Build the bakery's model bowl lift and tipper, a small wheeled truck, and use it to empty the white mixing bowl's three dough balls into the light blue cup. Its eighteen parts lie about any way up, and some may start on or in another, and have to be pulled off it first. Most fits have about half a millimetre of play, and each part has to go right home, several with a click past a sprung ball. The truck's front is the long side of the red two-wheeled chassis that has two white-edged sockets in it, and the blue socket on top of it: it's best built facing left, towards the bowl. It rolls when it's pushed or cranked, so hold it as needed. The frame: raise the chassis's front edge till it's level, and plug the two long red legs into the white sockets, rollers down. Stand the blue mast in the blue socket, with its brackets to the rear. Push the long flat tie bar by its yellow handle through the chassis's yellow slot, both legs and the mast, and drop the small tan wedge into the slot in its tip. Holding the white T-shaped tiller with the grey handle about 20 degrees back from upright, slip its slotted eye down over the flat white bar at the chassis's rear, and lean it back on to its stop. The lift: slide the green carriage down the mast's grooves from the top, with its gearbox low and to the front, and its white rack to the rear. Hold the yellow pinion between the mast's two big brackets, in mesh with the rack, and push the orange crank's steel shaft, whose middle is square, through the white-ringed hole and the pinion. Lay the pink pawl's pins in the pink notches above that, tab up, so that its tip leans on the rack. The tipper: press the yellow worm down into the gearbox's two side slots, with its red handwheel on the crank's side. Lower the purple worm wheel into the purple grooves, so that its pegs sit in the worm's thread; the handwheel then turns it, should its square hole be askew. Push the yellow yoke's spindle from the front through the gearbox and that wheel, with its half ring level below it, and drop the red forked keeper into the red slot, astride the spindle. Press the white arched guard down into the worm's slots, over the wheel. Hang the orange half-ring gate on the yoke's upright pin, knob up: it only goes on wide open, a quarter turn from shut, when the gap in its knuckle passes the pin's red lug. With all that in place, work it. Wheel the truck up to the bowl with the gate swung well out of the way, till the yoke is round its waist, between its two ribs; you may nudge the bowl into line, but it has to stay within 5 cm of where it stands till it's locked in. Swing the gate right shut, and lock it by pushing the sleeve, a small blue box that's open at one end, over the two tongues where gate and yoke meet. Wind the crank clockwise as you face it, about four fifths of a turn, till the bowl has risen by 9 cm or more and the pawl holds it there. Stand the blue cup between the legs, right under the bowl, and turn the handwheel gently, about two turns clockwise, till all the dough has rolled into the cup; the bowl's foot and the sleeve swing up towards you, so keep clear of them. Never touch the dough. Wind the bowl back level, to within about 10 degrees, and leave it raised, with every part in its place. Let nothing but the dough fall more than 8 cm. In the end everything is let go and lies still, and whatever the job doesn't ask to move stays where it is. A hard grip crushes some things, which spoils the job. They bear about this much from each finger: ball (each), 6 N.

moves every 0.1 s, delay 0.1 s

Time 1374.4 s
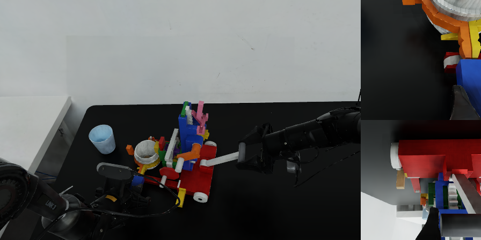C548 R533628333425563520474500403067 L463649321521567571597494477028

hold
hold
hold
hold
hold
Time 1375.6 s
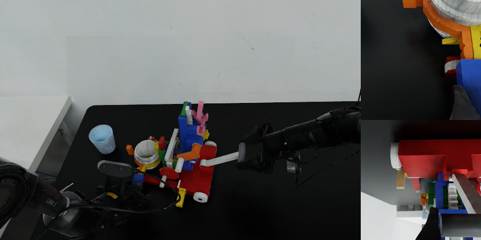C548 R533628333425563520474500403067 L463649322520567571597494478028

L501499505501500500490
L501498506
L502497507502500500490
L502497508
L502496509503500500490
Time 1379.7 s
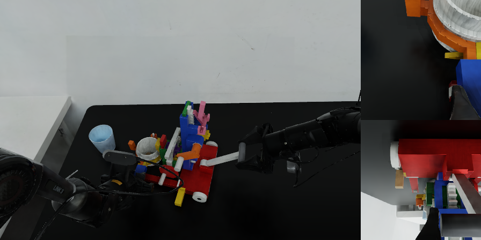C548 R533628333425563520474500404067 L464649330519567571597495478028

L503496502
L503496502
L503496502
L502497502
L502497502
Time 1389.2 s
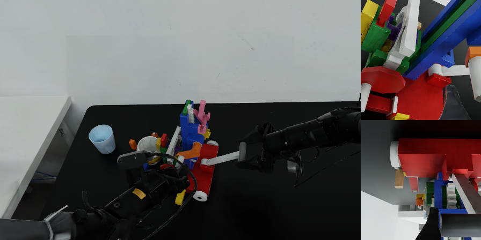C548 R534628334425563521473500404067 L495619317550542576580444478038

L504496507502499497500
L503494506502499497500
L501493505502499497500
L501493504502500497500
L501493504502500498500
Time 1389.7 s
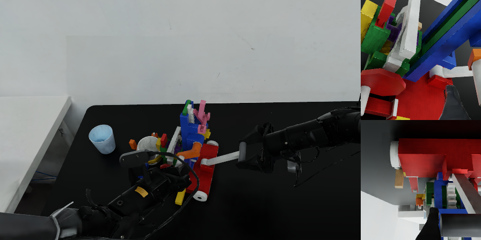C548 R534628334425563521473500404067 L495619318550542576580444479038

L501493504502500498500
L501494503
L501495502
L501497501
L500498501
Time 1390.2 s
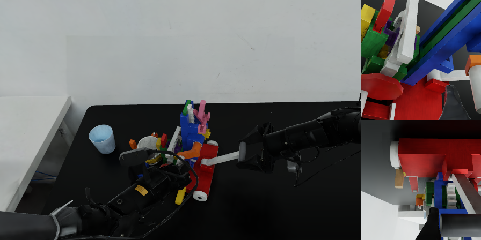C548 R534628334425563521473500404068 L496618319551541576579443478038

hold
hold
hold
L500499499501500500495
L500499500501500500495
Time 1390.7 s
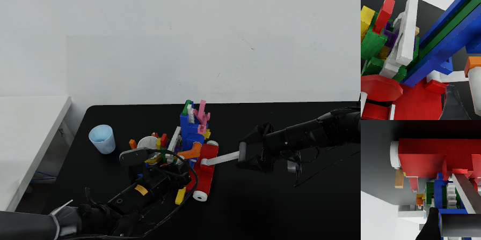C548 R534628334425563521473500404068 L496618319551540576579443478037

L500500500500500500492
L500501499500499500492
L500501499500500500492
L500501499500500500492
L500501499500500500492
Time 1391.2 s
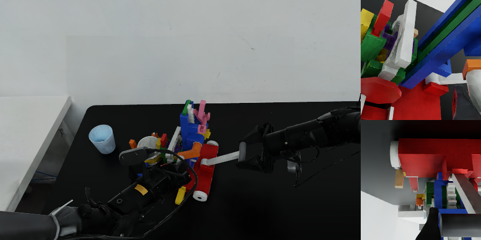C548 R534628334425563521473500404068 L496618319551539577579442478023

L499501499499499500492
L500502499499500500492
L500502499500500500493
L500501499500500501494
L500501499499500500495
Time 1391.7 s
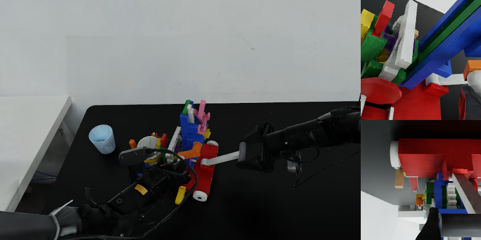C548 R534628334425563521473500404068 L496617319550539577578442478015

L500501499500501501495
L500501499500501500506
hold
hold
hold
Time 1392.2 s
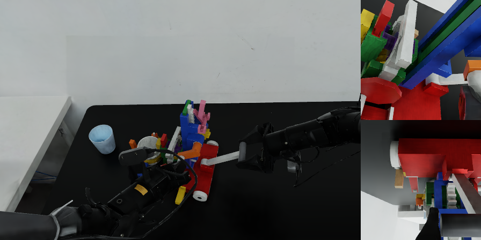C548 R534628334425563521473500404068 L496617319550539577578442478015

R501500501 L498490503502499499500
R503500502500501499490 L496480507504499497500
R502500502 L495472509505499496500
R502500502 L495466509507499496500
R501500502 L497466508506500496500
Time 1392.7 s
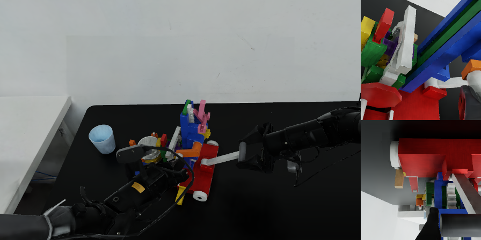C548 R534628334425563521473500404068 L494615320551538577578442478015

R500499501 L499465507506500496500
R500499502501500500490 L502464506506500496500
R500499501 L505463505506500496500
L507464504506500497500
R500498500 L509465503506501497500
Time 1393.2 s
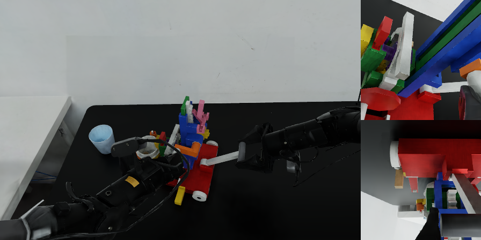C548 R533628334425563521473500404068 L493610320551538577578442477015

R499498500 L511466502505501497500
R499498500501500501490 L513466501505501496500
R499498500 L516466499505501497500
R498497500 L517469498505501497500
R498497500 L518472497504502498500
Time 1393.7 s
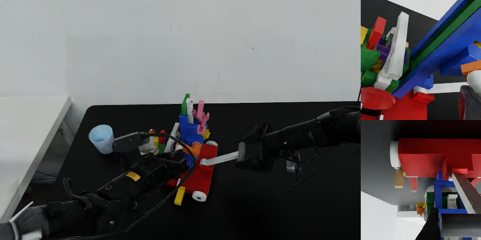C548 R533628334425563521473500404068 L495606319550540577579443478015

R498497500500499501490 L519475496503502498500
R497497500 L521477494502503498500
R497497500 L524479492502503498500
R497497500 L526482491501504498500
R497497499 L528484490501505498500
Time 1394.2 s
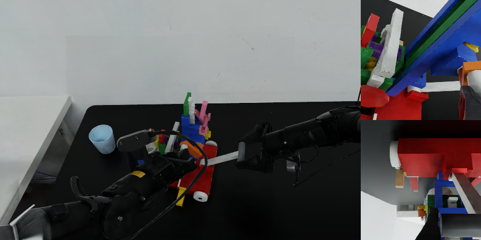C548 R533628334425563521474501403068 L498604318548541577580443480015

R497498499 L528490489501506499500
R497498500 L527495489500506500500
R498498500 L523497490500505501500
R498498500 L522500490500505501500
R498498500 L520503490499506502500
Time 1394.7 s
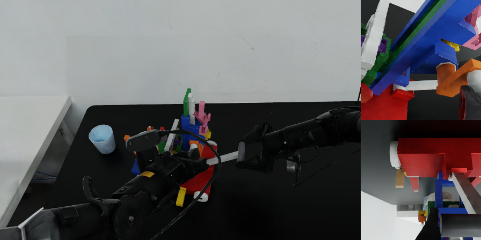C548 R533628334425563521474501403068 L503602316549540577579442480015

R498498500 L520506490499506502500
R498498500 L519507490499506502500
R499499500 L518509490498505502500
L517511491498505502500
R500499500 L516513491498504502500
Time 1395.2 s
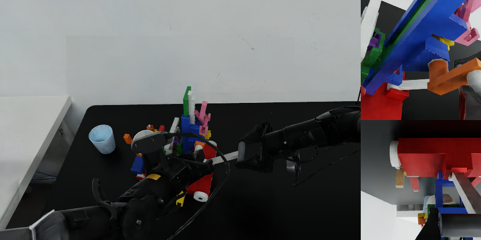C548 R533628334425563521474501403068 L506602316550539577578442479015

L514512492497504502500
L512512492497505503500
L511512492497505504500
L511512492497505503500
L511511492497505504500
L511511492497505504500
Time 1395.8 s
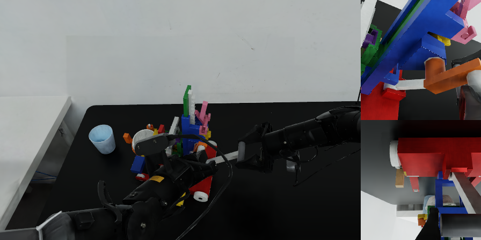C548 R533628334425563521474501403068 L507602315550538578578441479015

L511511492497505504500
L511511492497505504500
R501500500 L512509492497505503500
L513507492498505503500
R501501499 L518513488497506504500
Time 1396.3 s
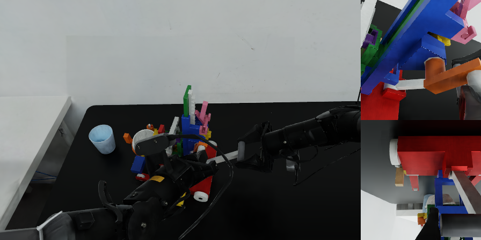C548 R533628334425563520474501403068 L507602315550538578578441479015

R500501499 L523520485495507505500
L524524485495506506500
R501501500 L522526485495506506500
R501502500 L517528487495505505500
R502502500500501499490 L514530488495504505500
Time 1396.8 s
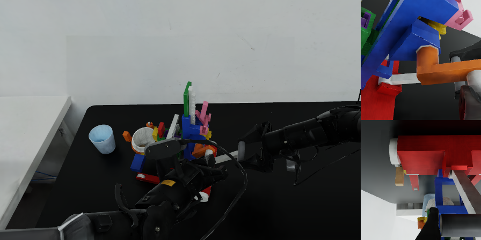C548 R533628334425562520474501403068 L512605314550540577579442479015

R503502501 L512532489494503504500
R503503501 L509534490494503504500
R504503501500502499490 L505533492494502504500
R505503501 L502533493495502504500
R506504502 L499533494495501504500
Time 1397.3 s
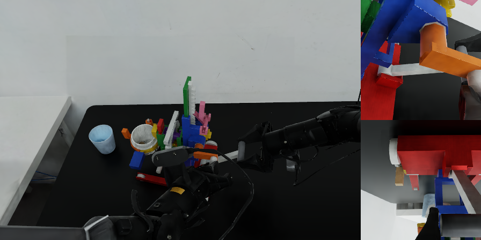C548 R533628334424562520474501403068 L515611314549541577579443479015

R506504502500502498490 L496533495495501504500
R507504503500503498490 L494532496495501504500
R508505503500503498490 L491533497495500504500
R509505503500503497490 L489533498495500505500
R509505503500503497490 L487533499496500505500
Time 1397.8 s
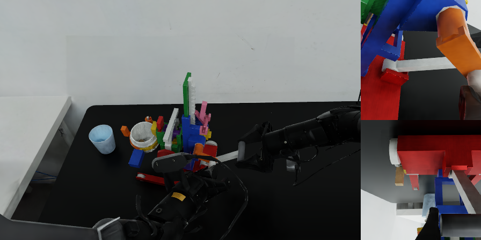C548 R533628334424562520474501403068 L514616314550539577578441480015

R510505504500503497490 L485530500496500505500
R510506504501503497490 L483529501496499505500
R511506504501503497490 L481527503496499505500
R511506504500503497490 L478526505497498505500
R511506504500504497490 L475524506497498505500
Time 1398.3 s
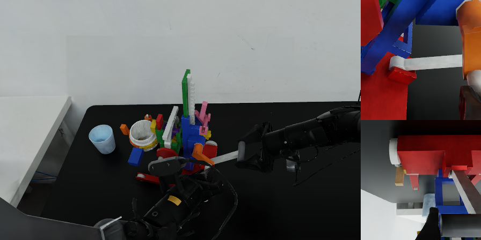C548 R533628334424562520474501403068 L511619314551538577577440479015

R511506504500504497490 L474521507498497505500
R511506504501503496490 L474517507498497505500
R510506504501503496490 L476514508498496504500
R509506504501503497490 L477511508498496504500
R509505504501503497490 L480509507498496503500
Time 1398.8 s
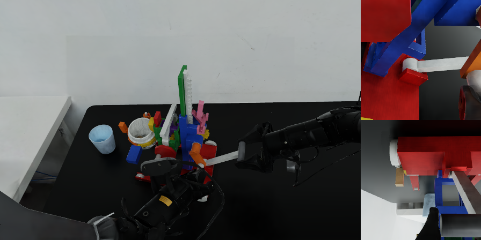C548 R533628334424562521474500403068 L507621316552537577577440477015

R508505503500502497490 L482506506498497503500
R507504503500502497490 L481504507499497502500
R507503503500502497490 L480501507499496502500
R506503503501502497490 L482500507499496502500
R507503503501502497490 L484500506500496502500
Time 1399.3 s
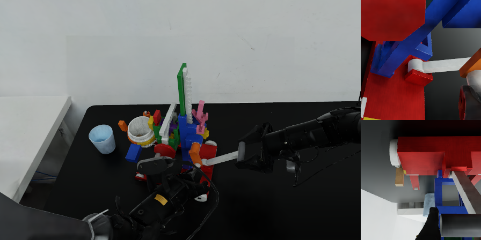C548 R533628334424562521473500404068 L505621316552538576577441477015

R507504503501502497490 L486500506500496501500
R506503503501502497490 L488500505500496501500
R506503504501502497490 L488500505500496500500
R506504504501501497490 L488500505500496500500
R506503504501502497490 L490499505500497500500
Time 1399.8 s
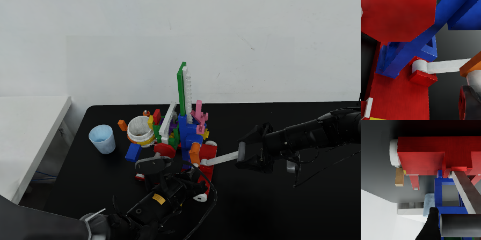C548 R533628333424562521473500404068 L504622316551539577578442477015

R506503504501502497490 L491499505500497500500
R506503503 L494499504
R505503503 L497499503
R505503503 L498499502
R505503503 L498499502
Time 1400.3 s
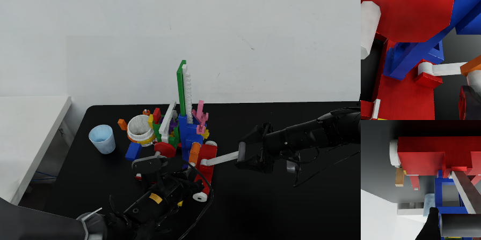C548 R533628333424562521473500404068 L502622317550539577579442478015

R504502502500501498490 L498501502
R503502502 L499503501499499500500
R502501502500500499490 L502503500
R502501501 L505503499
R501501501 L506503498499500500500
L508501498
R500500501 L511500497499502499500
